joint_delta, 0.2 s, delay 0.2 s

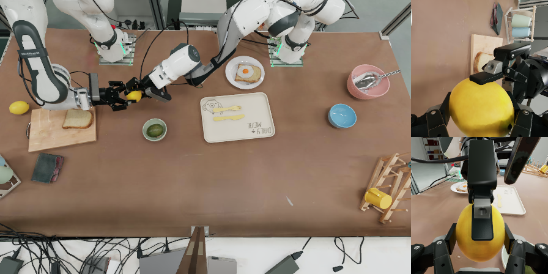R joints 0 12 -4 -137 68 93 -151, 398 -302 214, -24 94 -26, 97 24 -1, 67. L joints -47 56 -27 -76 -22 184 -43, 402 -311 210, 21 -82 -53, 14 -51 85, 70. Camera 884 8 1035, -33 1 -95, 0 100 1

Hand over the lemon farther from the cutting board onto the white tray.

R485500486512476481502522 L552474450424503534526460
